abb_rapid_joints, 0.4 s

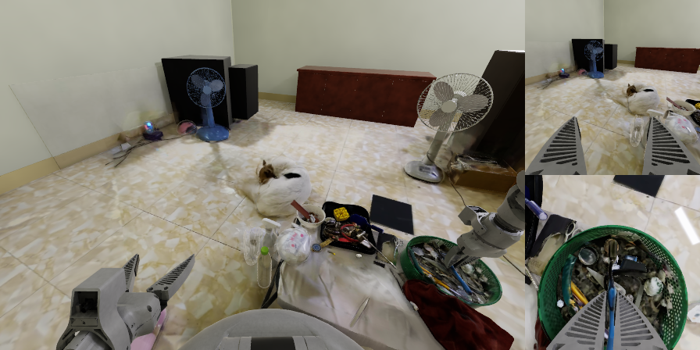R joints 41 -70 -125 -55 90 -51 19, 463 -622 69, 17 -2 -98, -11 -99 0, 14. L joints 128 -3 -7 -164 -5 16 -6, 337 246 280, 94 -3 -34, -2 -100 2, 119. Base. Camera 35 25 711, 84 -1 -55, -1 -100 0
T_ROB_R: MoveAbsJ [40.9,-69.7,-124.8,-55.1,89.6,-50.6,19.3], vmax, fine, tool0;
T_ROB_R: g_MoveTo 13.9;
T_ROB_L: MoveAbsJ [128.2,-2.7,-7.4,-164.4,-5.4,16.1,-6.3], vmax, fine, tool0;
T_ROB_L: g_MoveTo 118.8;
Set_base [0.0,0.0,0.0];

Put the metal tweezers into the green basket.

T_ROB_R: MoveAbsJ [40.6,-69.3,-124.8,-54.9,89.9,-50.5,19.1], vmax, fine, tool0;
T_ROB_R: g_MoveTo 26.2;
Set_base [-0.1,0.0,0.0];
